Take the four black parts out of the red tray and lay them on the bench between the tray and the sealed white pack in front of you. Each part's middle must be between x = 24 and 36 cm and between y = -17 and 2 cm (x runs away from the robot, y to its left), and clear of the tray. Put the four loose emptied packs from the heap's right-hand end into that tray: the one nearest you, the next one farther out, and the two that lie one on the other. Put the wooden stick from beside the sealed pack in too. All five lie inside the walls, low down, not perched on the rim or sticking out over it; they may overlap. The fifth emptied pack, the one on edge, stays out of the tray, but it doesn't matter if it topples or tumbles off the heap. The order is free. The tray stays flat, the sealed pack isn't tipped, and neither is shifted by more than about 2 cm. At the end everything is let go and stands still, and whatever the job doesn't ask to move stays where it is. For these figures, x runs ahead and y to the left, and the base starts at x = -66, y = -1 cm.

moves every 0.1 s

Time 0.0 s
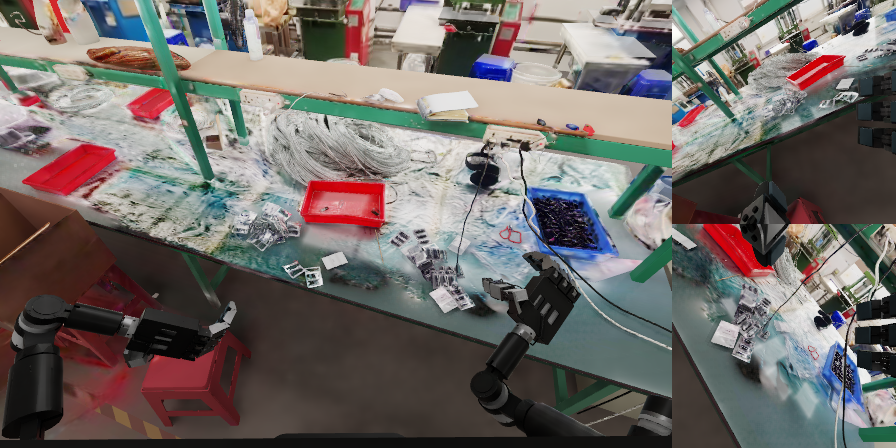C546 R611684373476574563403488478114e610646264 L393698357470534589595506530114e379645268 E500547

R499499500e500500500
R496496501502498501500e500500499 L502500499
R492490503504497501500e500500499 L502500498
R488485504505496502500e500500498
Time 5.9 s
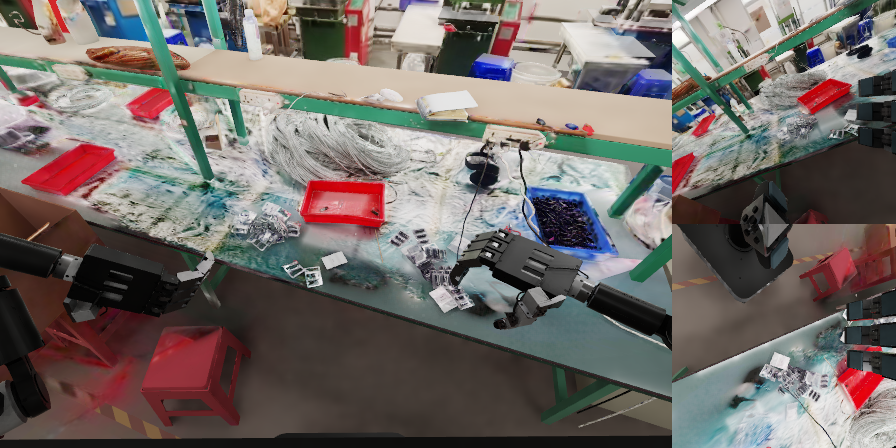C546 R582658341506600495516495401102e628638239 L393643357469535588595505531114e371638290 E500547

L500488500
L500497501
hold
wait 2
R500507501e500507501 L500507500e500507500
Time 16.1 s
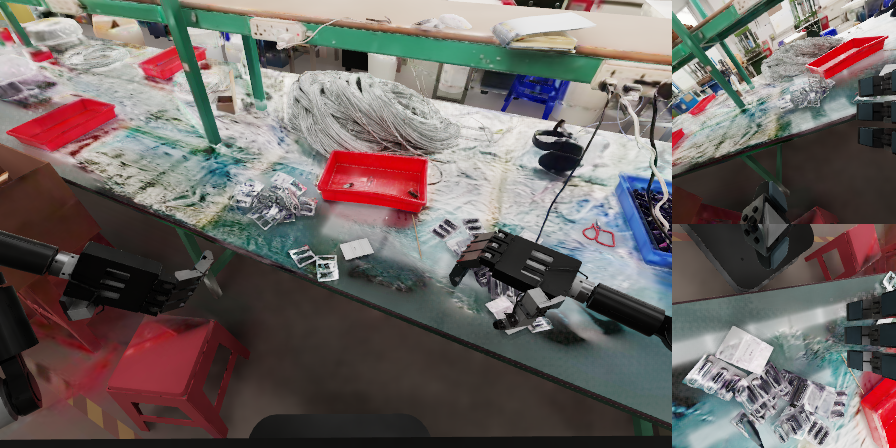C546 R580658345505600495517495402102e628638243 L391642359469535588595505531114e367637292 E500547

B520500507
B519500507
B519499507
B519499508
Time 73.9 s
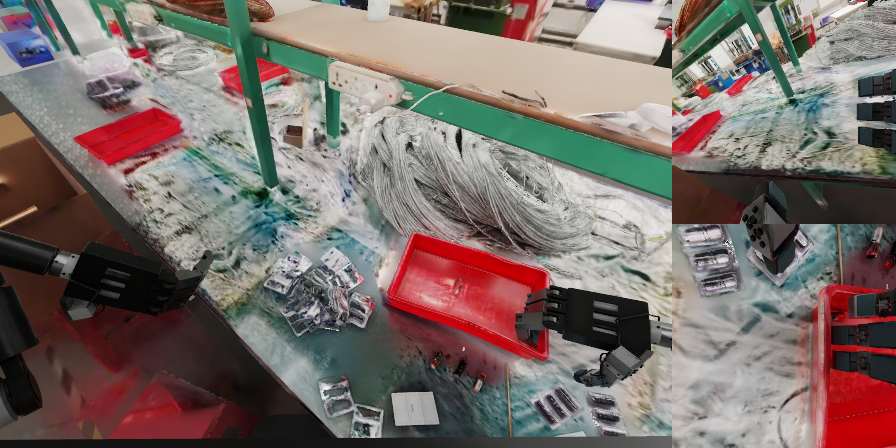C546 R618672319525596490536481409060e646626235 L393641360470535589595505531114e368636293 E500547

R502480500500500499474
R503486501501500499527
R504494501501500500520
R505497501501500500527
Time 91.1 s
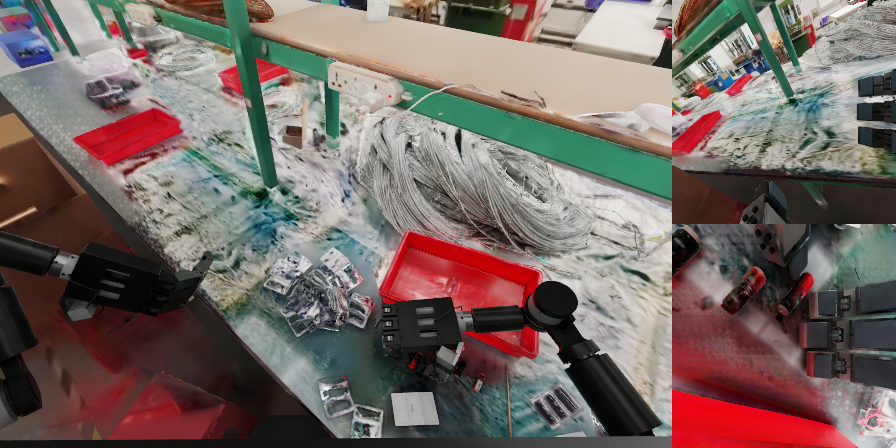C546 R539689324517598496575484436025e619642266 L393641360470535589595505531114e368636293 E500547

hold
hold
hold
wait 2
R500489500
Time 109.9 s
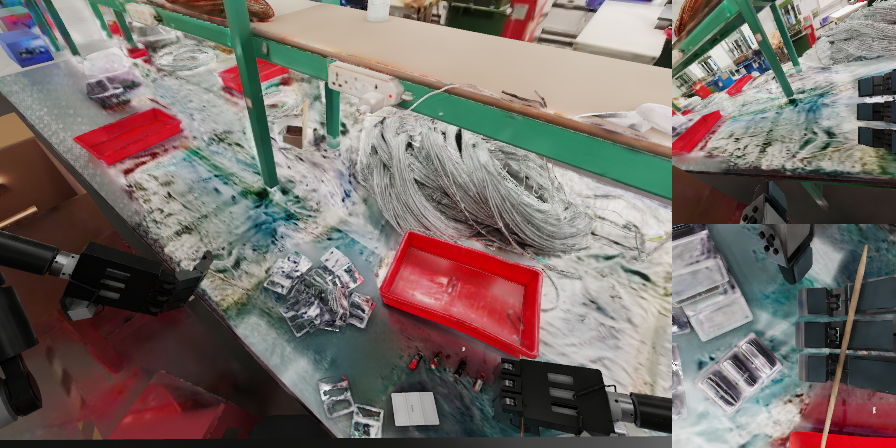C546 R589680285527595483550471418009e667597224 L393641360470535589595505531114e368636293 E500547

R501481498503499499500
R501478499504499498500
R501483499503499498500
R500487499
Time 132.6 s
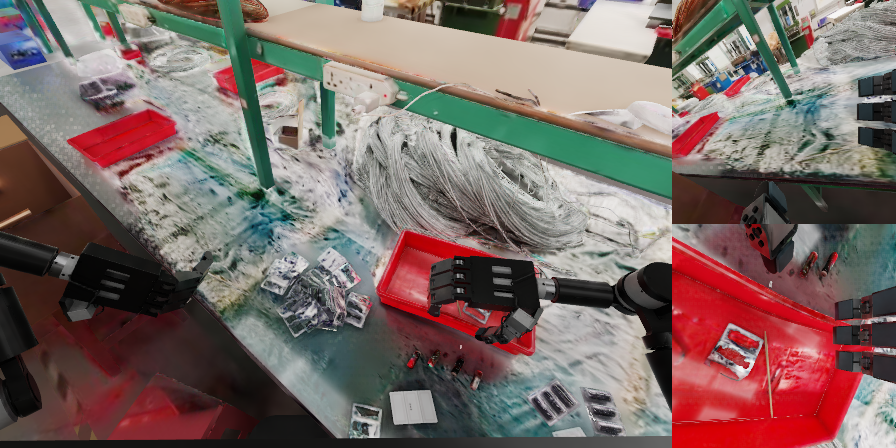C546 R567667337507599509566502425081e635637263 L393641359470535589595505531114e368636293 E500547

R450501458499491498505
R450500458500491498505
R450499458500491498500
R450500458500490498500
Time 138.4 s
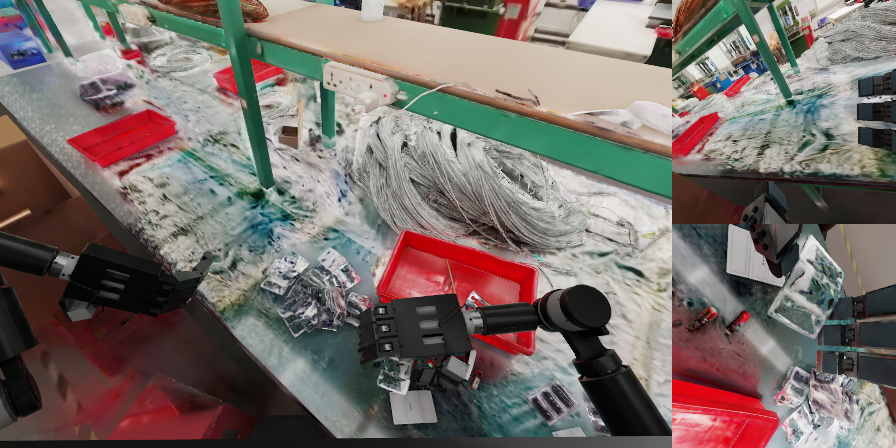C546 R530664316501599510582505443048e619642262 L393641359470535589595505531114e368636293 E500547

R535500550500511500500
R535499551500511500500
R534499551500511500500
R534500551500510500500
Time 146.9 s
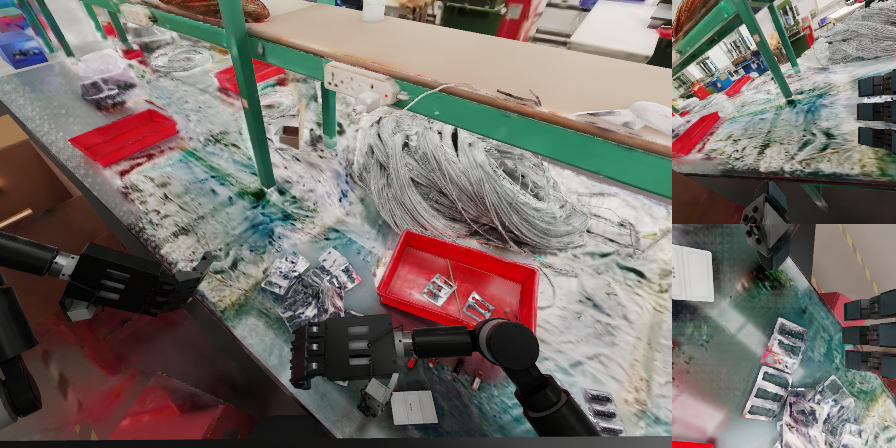C546 R502669305513599501575491434099e600644254 L393641359470535589595505531114e368636293 E500547

R531497487493523500509
R530501486493521500509
R526501487493518500507
R518501491495513499500
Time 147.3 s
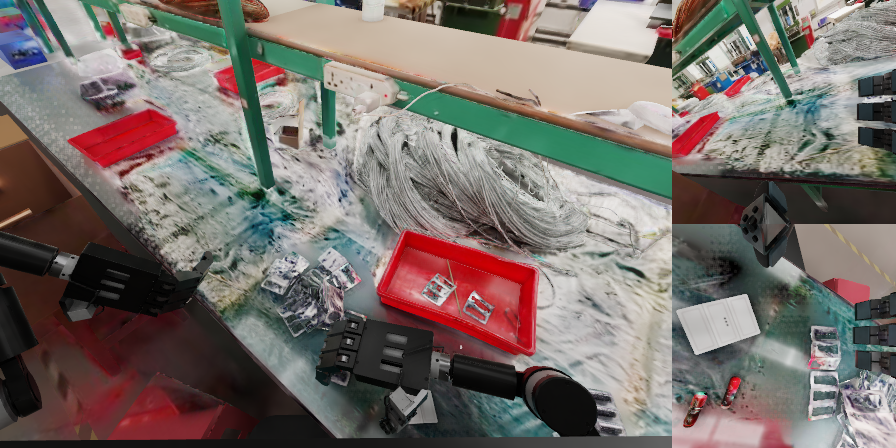C546 R513668300511599488553484417112e605639232 L393641359470535589595505531114e368636293 E500547

R512501494497509499500
R506500497499505500500
R502500499
hold
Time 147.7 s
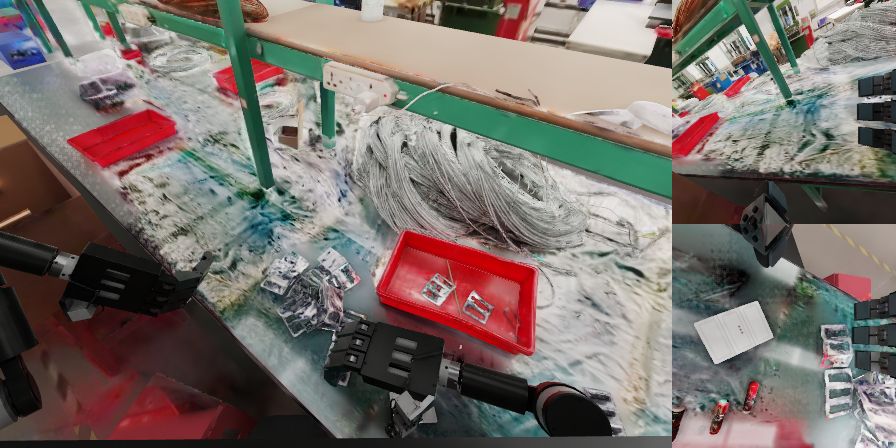C546 R516669299511598485547482414111e605637226 L393641359470535589595505531114e368636293 E500547

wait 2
R499507500
R498515500
R498522501
R499527501
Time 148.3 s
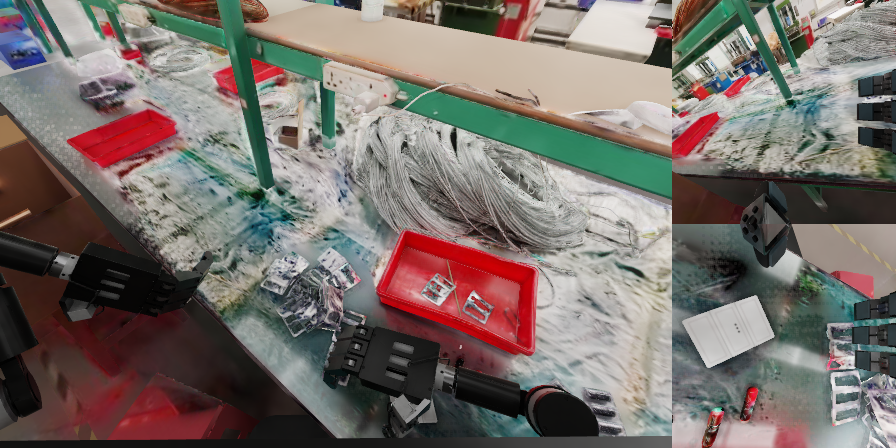C546 R515676299510598485547482414111e607637226 L393641359470535589595505531114e368636293 E500547

R500522500
R500516499
R502508489
R504501480
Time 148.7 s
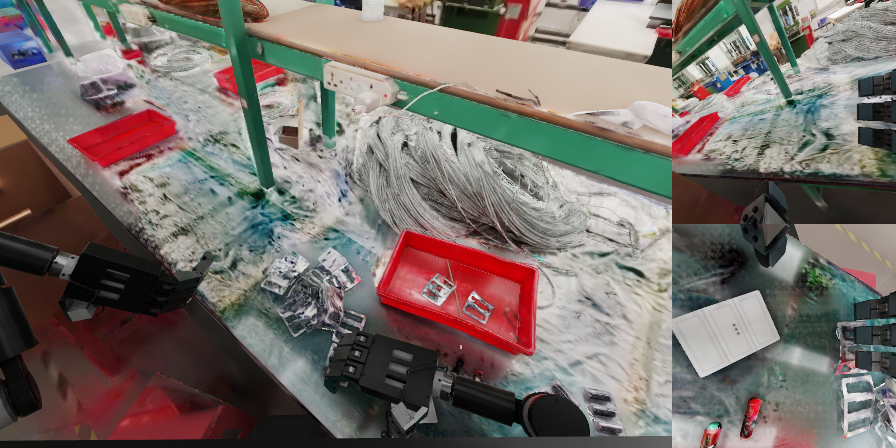C546 R515680297510599486547483413112e610636225 L393641359470535589595505531114e368636293 E500547

R505501472
R506501469
R506500466
R506500464
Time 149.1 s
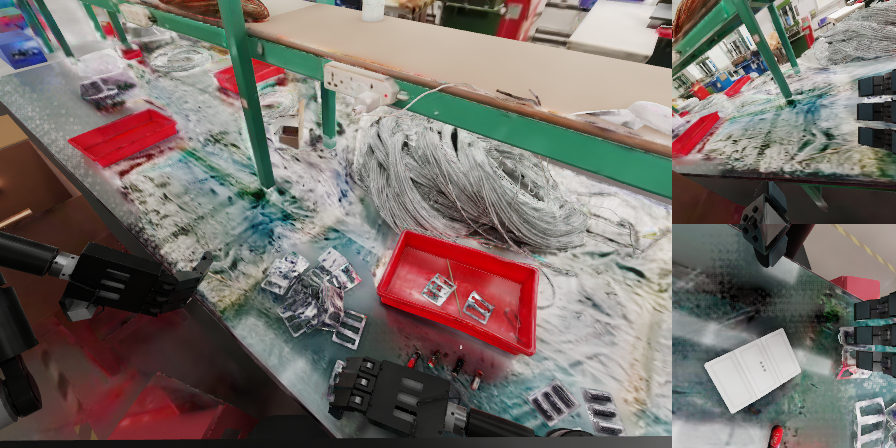C546 R518681284510599486547483413112e616630216 L393641359470535589595505531114e368636293 E500547

R506501470
R505501477
R501492490
R499484500500498500500
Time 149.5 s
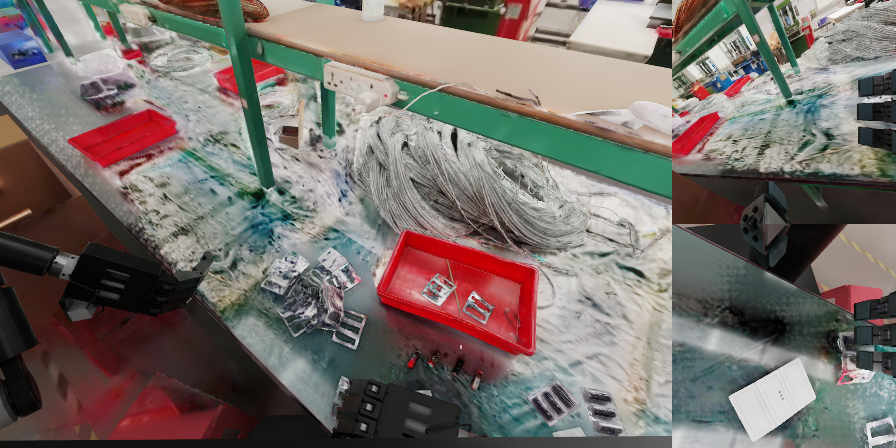C546 R519679276510598485548482414112e620627212 L393641359470535589595505531114e368636293 E500547

R495485511502493500500
R491487519503489500500
R487493528506484500492
R484499536507481500492
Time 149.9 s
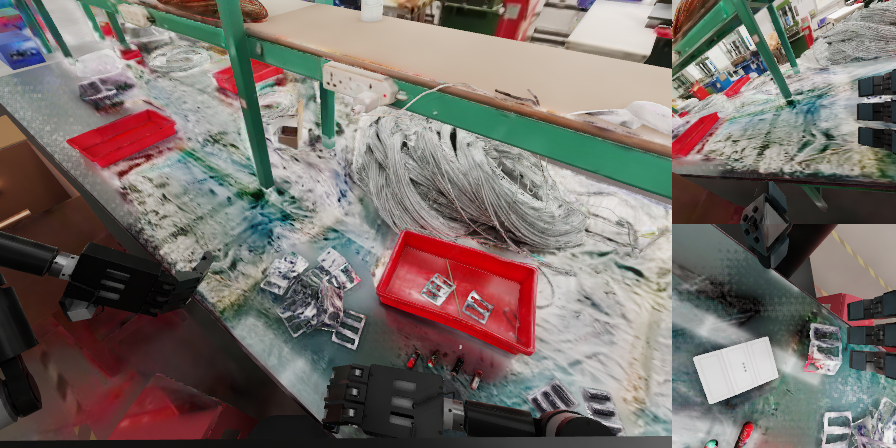C546 R514674285512599493563487424103e615635226 L393641359470535589595505531114e368636293 E500547

R482501539507479500495
R481502540507478500493
R484502535506481500496
R486500530505484501495
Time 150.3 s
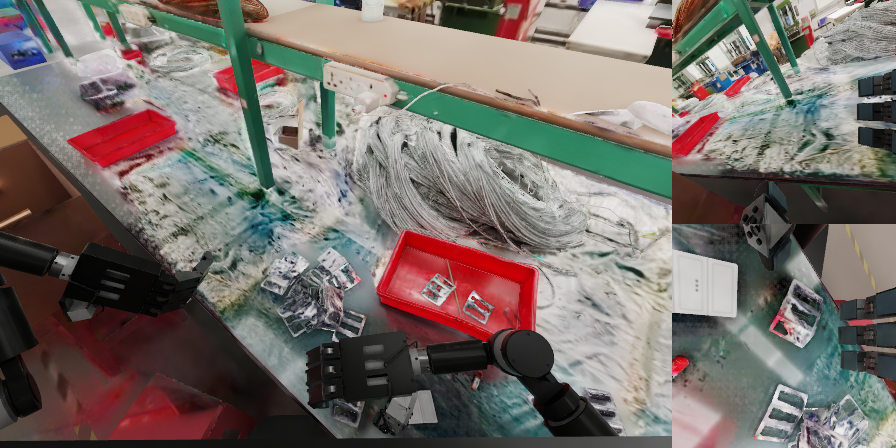C546 R507676300512599506583493445091e608644256 L393641359470535589595505531114e368636293 E500547

R489499522504488501500
R493499514502492500500
R497499508501496500500
R499499502
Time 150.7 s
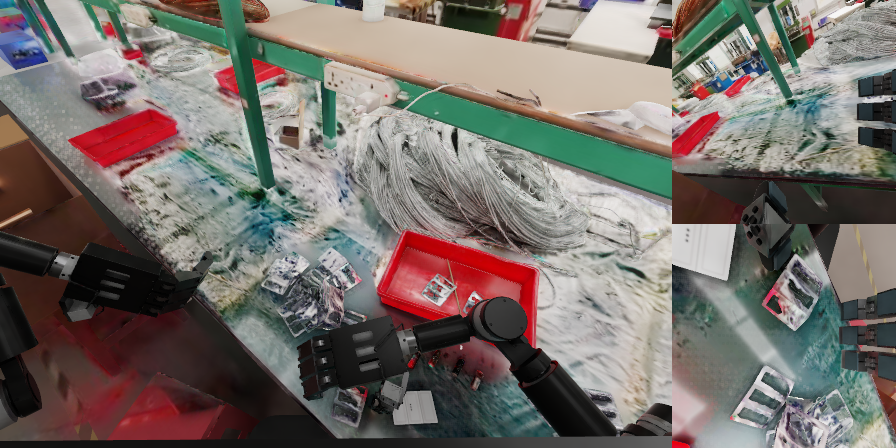C546 R505676306511599510588495453091e604644268 L393641359470535589595505531114e368636293 E500547

hold
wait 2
R502506499500503500500
R504513497500505500500
R503518497500503500500
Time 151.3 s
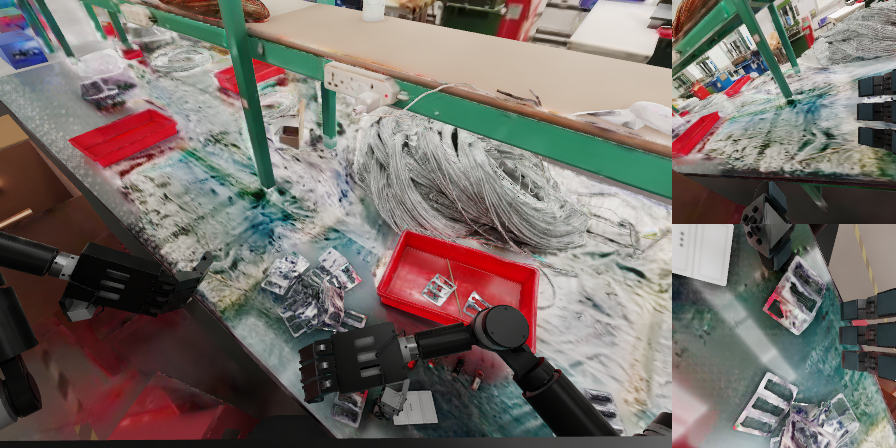C546 R505679305511599510587496450091e605644264 L393641359470535589595505531114e368636293 E500547

R502521497500502500500
R501517498
R500513499
R499506499
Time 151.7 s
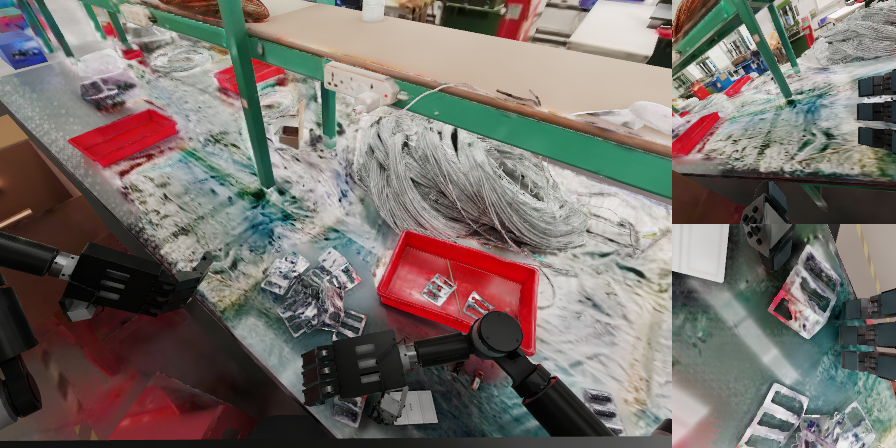C546 R506685305511599510586496449091e606645262 L393641359470535589595505531114e368636293 E500547

hold
hold
hold
R501502500500500504486
R501503500501500508486
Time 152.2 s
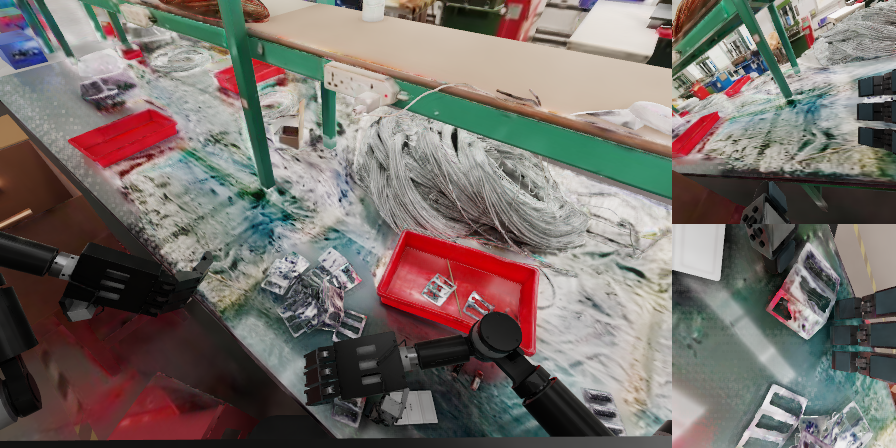C546 R505686305506599511586500449076e606644262 L393641359470535589595505531114e368636293 E500547

R501501500500500507491
R501500499499499506488
R500501499500500504493
R500501499500500501490
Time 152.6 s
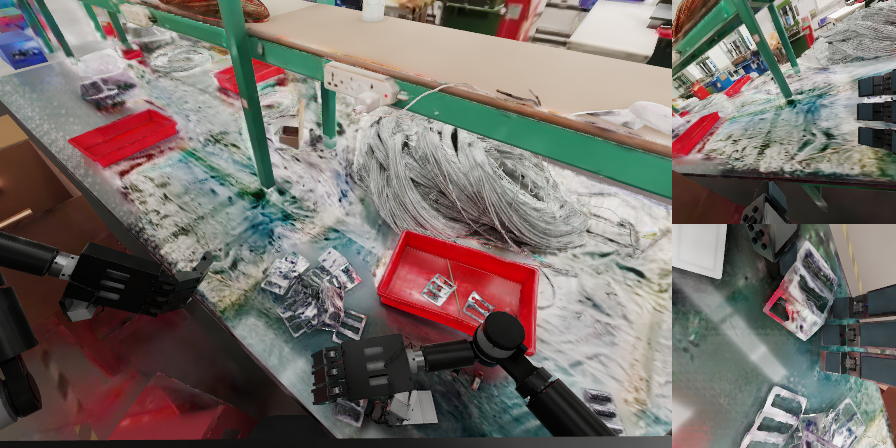C546 R506687304499599511586506449056e607644261 L393641359470535589595505531114e368636293 E500547

R500501500500500500494
R500501501500500500492
hold
hold
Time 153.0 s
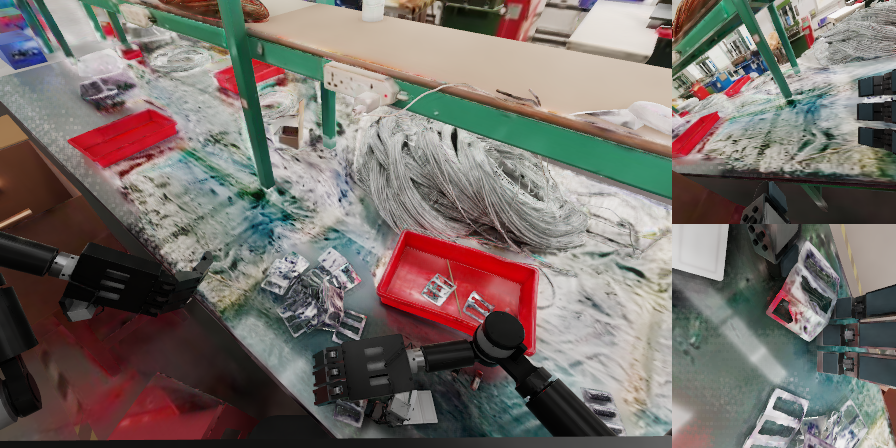C546 R506687304499600510586506449048e608644261 L393641359470535589595505531114e368636293 E500547

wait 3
R500492500
R500483500
R500472501
R500465501
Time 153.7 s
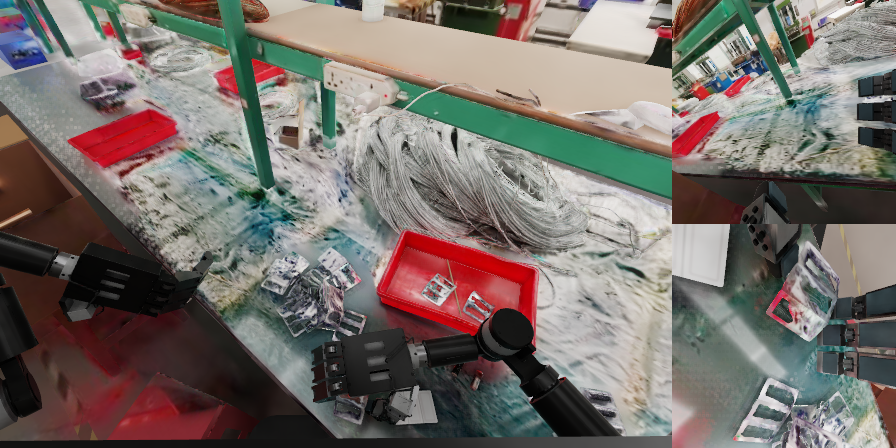C546 R506678304500600510586505449048e608644261 L393641359470535589595505531114e368636293 E500547

R500463501
R500464501
R500473501
R501482501
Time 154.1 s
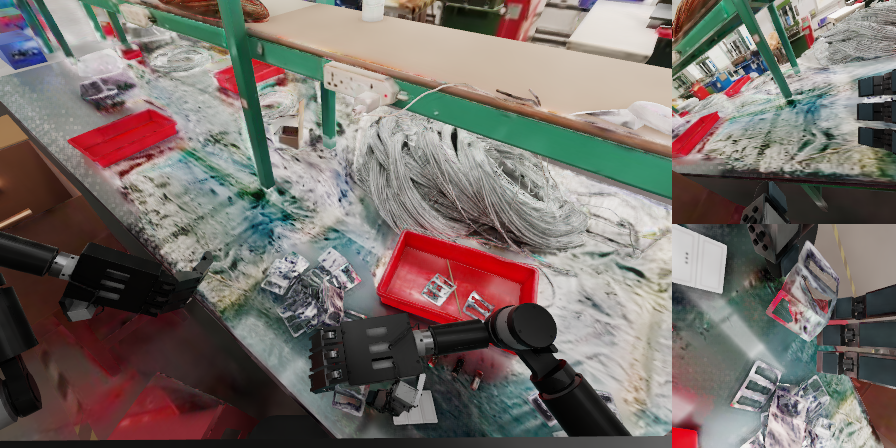C546 R506665304499599510586506449048e608644262 L393641359470535589595505531114e368636293 E500547

R501492501
hold
hold
hold
R510499507500502500500
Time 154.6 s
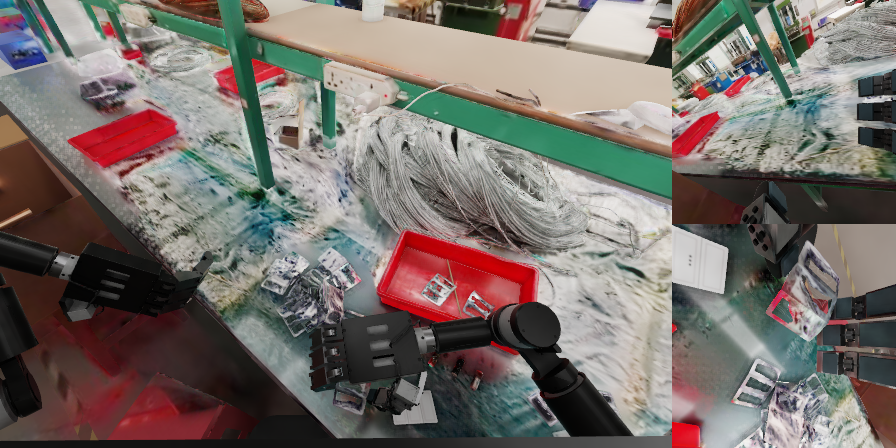C546 R507664305500599510586506449048e609644263 L393641359470535589595505531114e368636293 E500547

R520500513500503500500
R530501519500505500500
R536500523500506500500
R544500527500507499500
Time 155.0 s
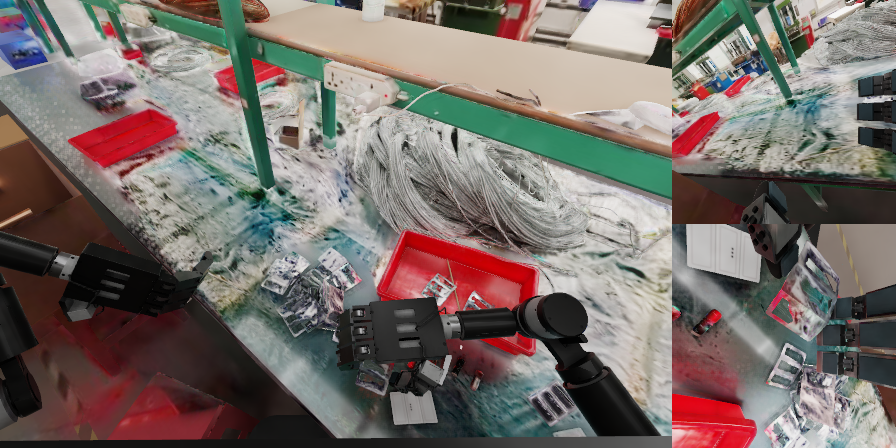C546 R520664314501599510581506442048e618643263 L393641359470535589595505531114e368636293 E500547

R551500531500508499500
R553501533500508500500
R553501533500508500500
R552500532500508500500
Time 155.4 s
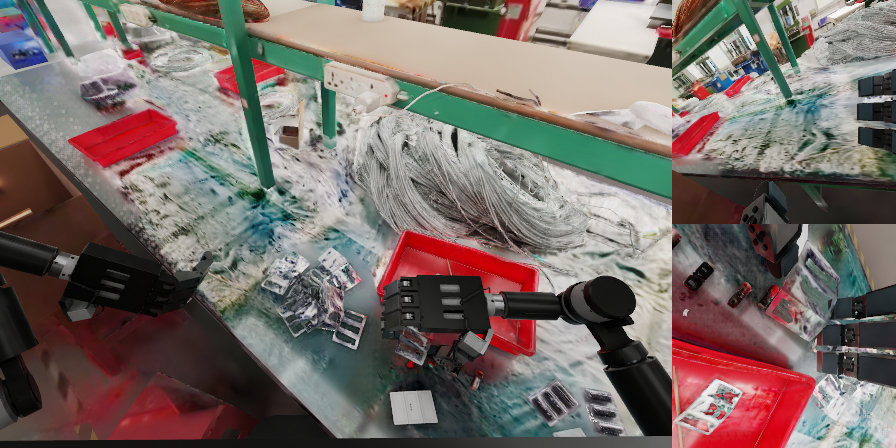C546 R542664328502599511574506433048e630639264 L393641359470535589595505531114e368636293 E500547

R552500532500508500500
R552500532499509500500
R552500532500509500500
R553500533500508500500
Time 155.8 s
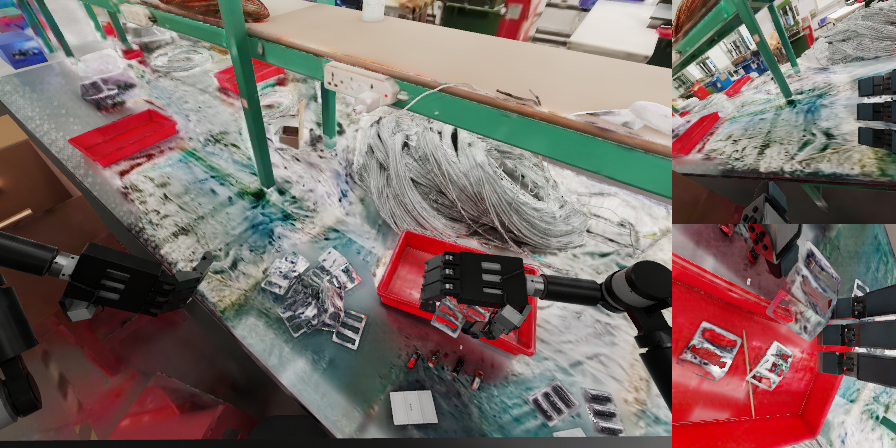C546 R565664342503599510564506424048e639635266 L393641359470535589595505531114e368636293 E500547

R552499533499508500500
R551500532500508500500
R549501531500508500500
R540509525500506500500
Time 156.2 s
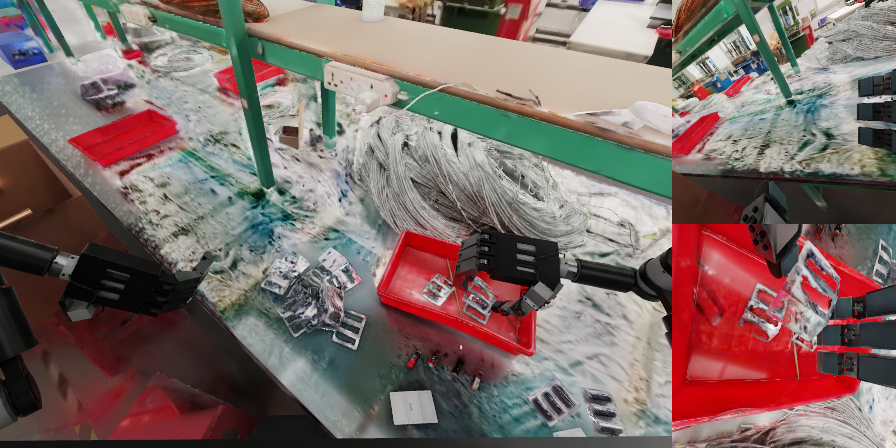C546 R587665356505599510555506417048e644632271 L393641359470535589595505531114e368636293 E500547

R531517520500505500500
R519528511499503500500
R509537505
R503531501
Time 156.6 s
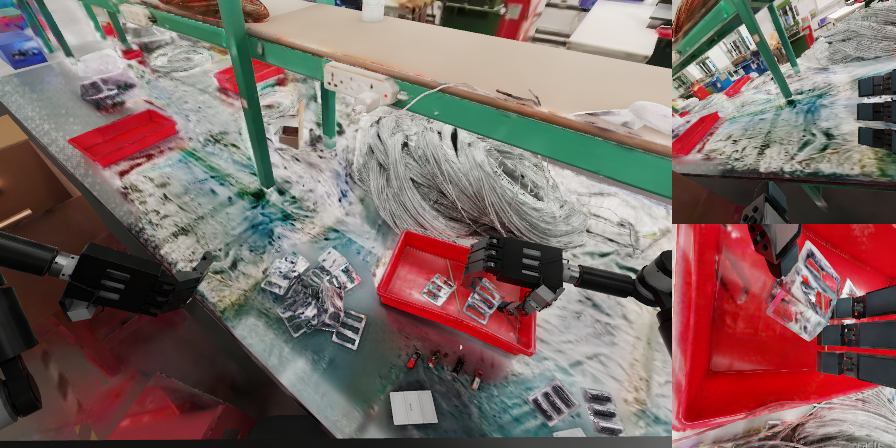C546 R594677360505599509552505415048e643631276 L393641359470535589595505531114e368636293 E500547

R500521499
R499507500500501501516
R499497500500501500516
R499495500500500500521
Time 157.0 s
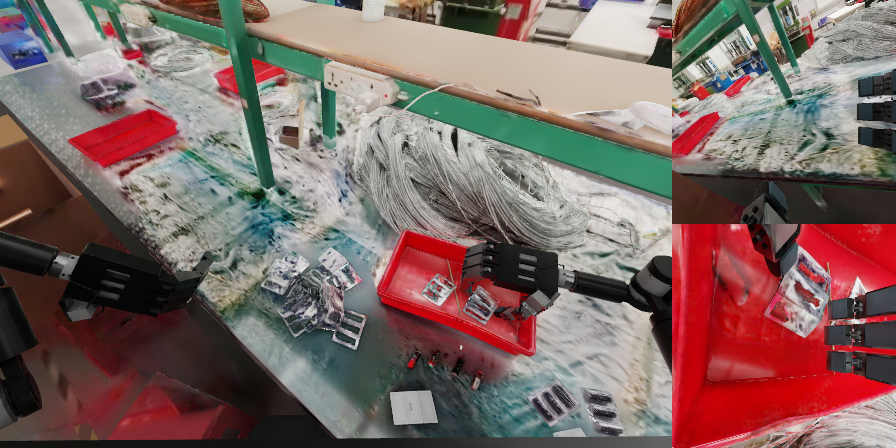C546 R594680360505599509552505414070e642632276 L393641359470535589595505531114e368636293 E500547

R500496500500500500517
R500498500500500500505
R500499500
hold
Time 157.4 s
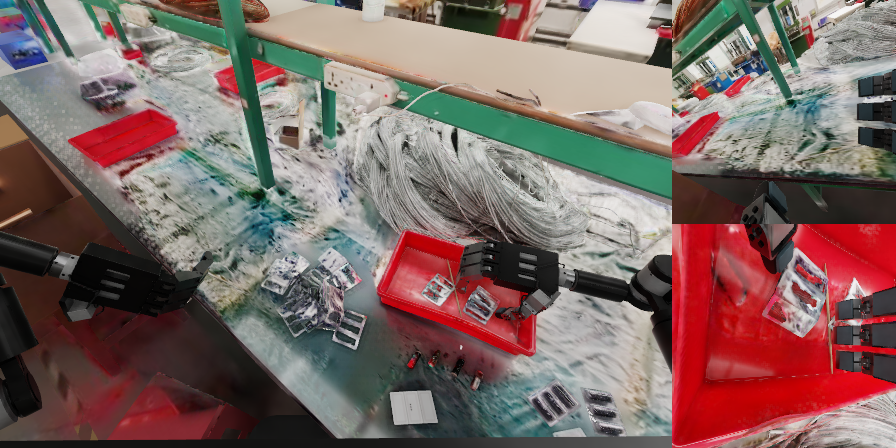C546 R593679360505599509552505415081e642632276 L393641359470535589595505531114e368636293 E500547

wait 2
R500489499
R500478499
R494470497
R487465493499500499500
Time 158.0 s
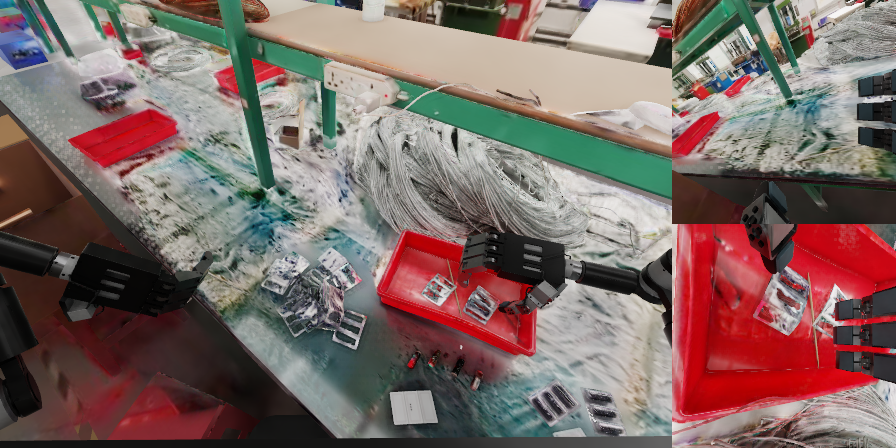C546 R591669359505600508552505414081e644632273 L393641359470535589595505531114e368636293 E500547

R472476484497500499506
R460489477496501499506
R450496471496501499507
R445500468496501499507
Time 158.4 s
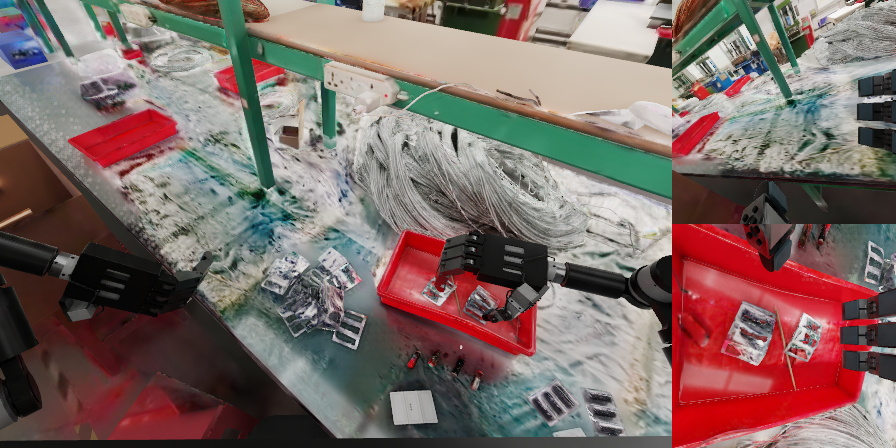C546 R574663349506600502550499413093e642634264 L393641359470535589595505531114e368636293 E500547

R444500468495501498507
R444501467494501498506
R444500469496501499506
R444501469496501499506
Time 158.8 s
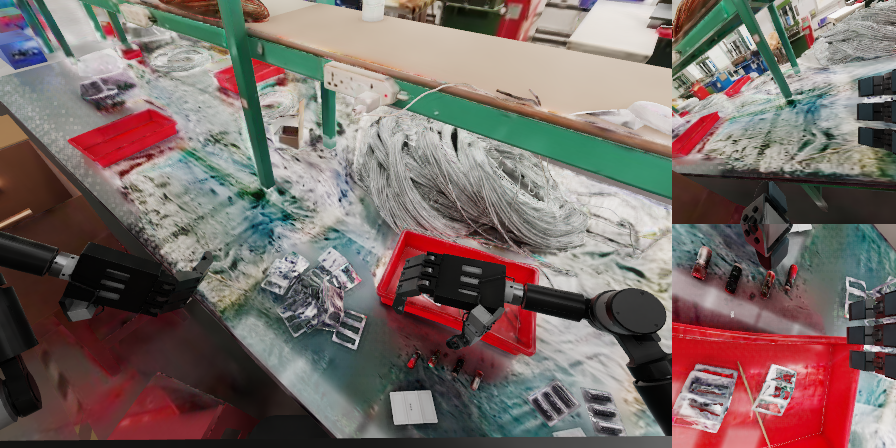C546 R549664334508599493549490413104e632638256 L393641359470535589595505531114e368636293 E500547

R443500468495501498507
R445500470495502498506
R452504473497501499505
R459509477497500499500
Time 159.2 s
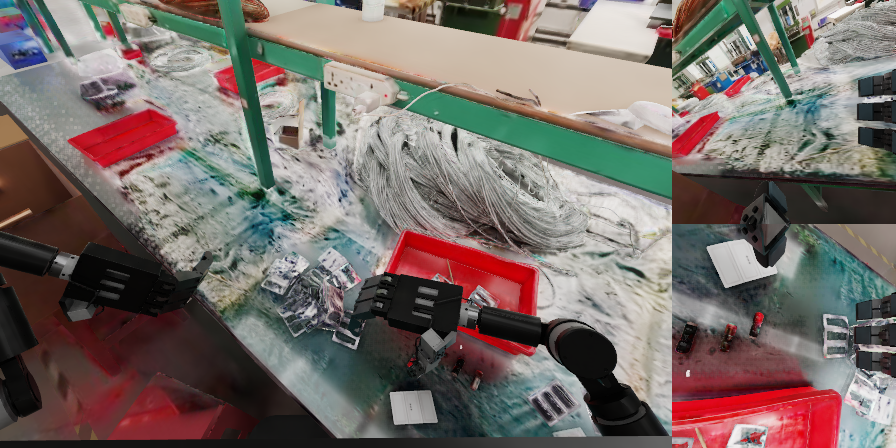C546 R527665322510599487547483414114e617642250 L393641359470535589595505531114e368636293 E500547

R474512486
R489517494
R496510498
R499502499
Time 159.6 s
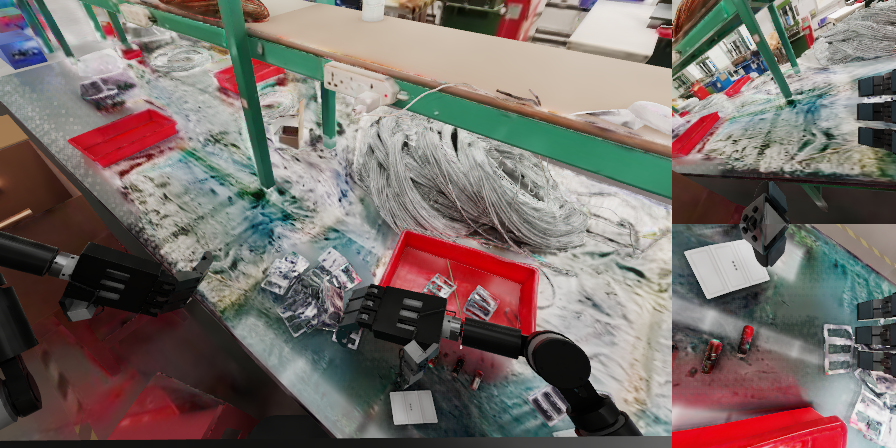C546 R522670319511598485547482414114e613643247 L393641359470535589595505531114e368636293 E500547

hold
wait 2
R499507501
R499515502
R499522502
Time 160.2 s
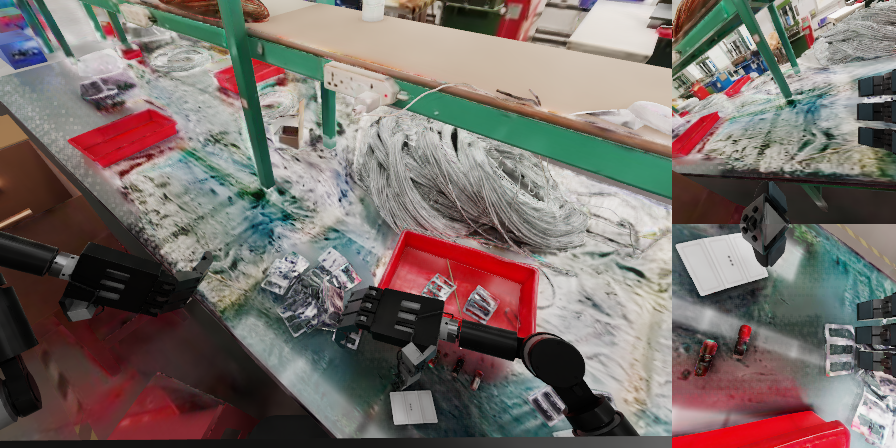C546 R522674320510598485547482414114e613643247 L393641359470535589595505531114e368636293 E500547

R499527501
R500521500
R500515499
R498508491
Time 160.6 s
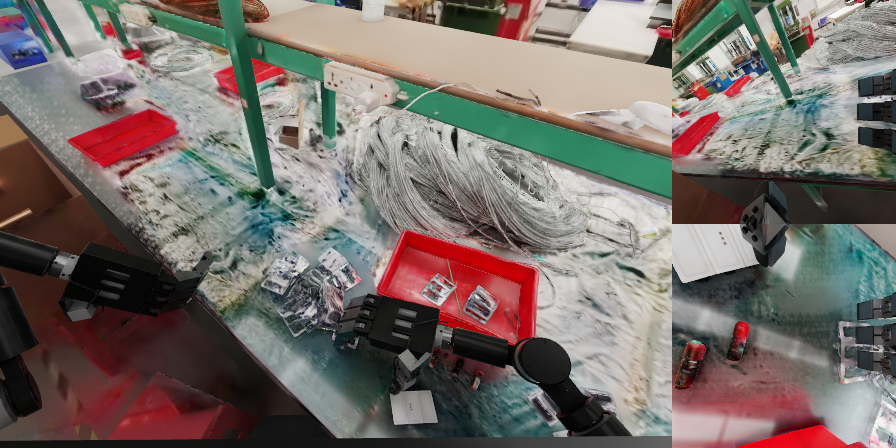C546 R521681320509599486547483413114e614642246 L393641359470535589595505531114e368636293 E500547

R497502482
R496501475
R495500472
R495500469
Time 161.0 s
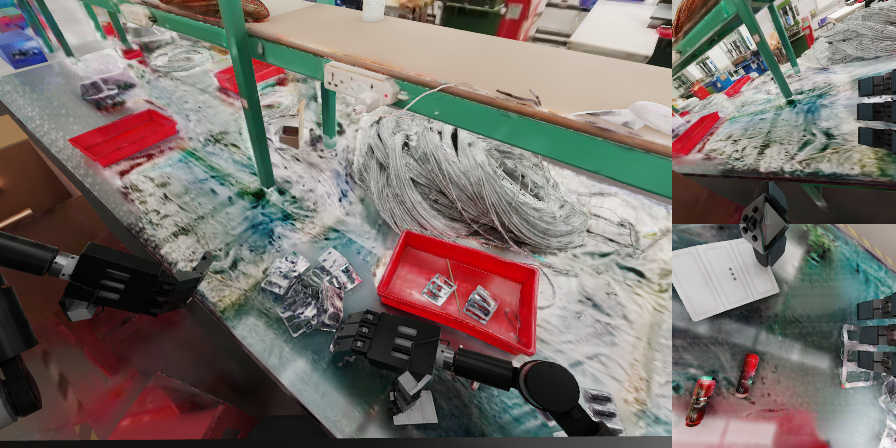C546 R519682309510599486547483413114e615640238 L393641359470535589595505531114e368636293 E500547

R494500468
R494500466
R494500464
R493501463
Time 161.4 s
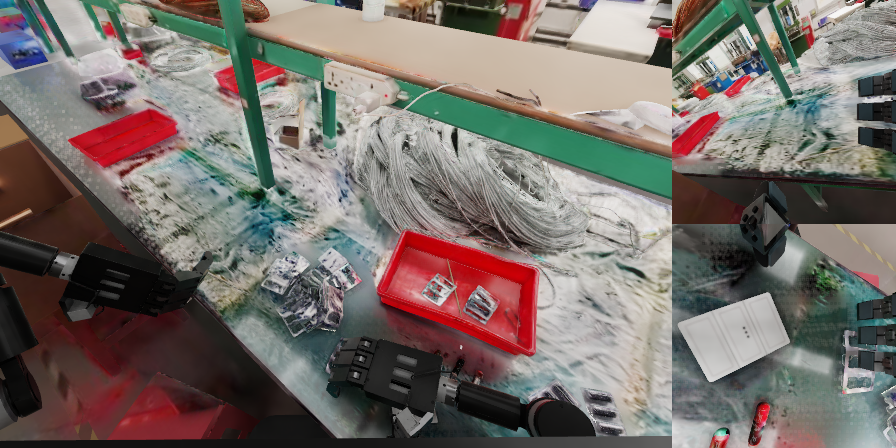C546 R517682295510599486547483413114e616636226 L393641359470535589595505531114e368636293 E500547

R493500463
R493500463
R494500464
R495500472
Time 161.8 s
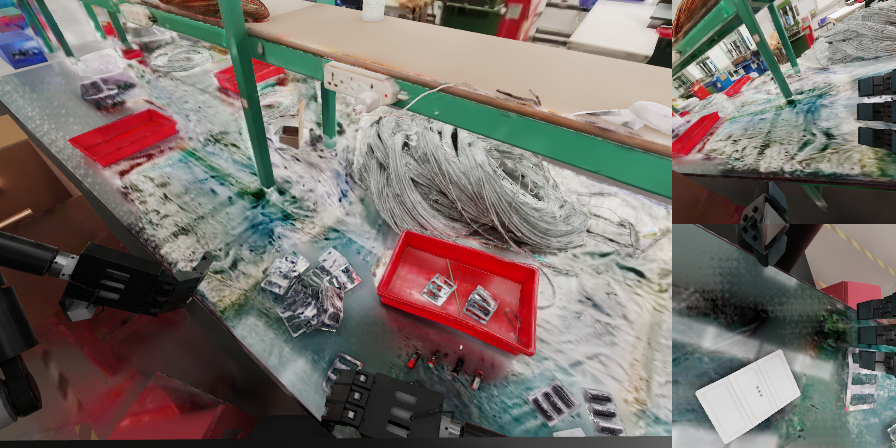C546 R514682279510598486548483414114e617630216 L393641359470535589595505531114e368636293 E500547

R497500480
R497491492
R497482502500499500500
R493483516503492500493
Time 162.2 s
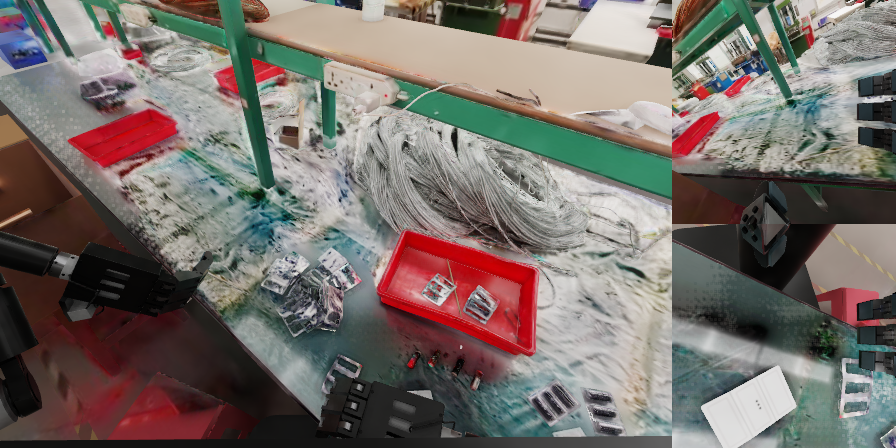C546 R512678277510598486550482415110e614630215 L393641359470535589595505530114e368636293 E500547

R488487527505487499493
R482493539508482500493
R479498549510478500491
R480499548509478500495
